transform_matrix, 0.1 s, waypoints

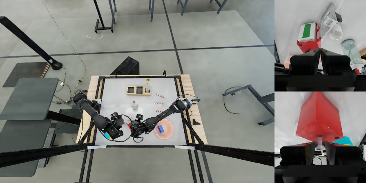R -196 61 113, 17 60 -78, -96 26 -1, 20. L -192 154 153, 17 -44 -88, 94 34 1, 0. Camera -295 0 1026, 42 2 -91, 0 -100 -3
right matrix: -0.200 -0.964 0.173 -0.196 -0.754 0.264 0.602 0.061 -0.626 -0.010 -0.780 0.113; gripper: 0.020
left matrix: -0.299 0.940 0.166 -0.192 0.832 0.341 -0.438 0.154 -0.468 0.007 -0.884 0.153; gripper: 0.000

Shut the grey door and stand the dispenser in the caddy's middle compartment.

right matrix: -0.211 -0.961 0.180 -0.196 -0.747 0.278 0.604 0.060 -0.630 -0.007 -0.777 0.113; gripper: 0.000
left matrix: -0.181 0.978 0.104 -0.175 0.865 0.209 -0.456 0.161 -0.468 0.007 -0.884 0.132
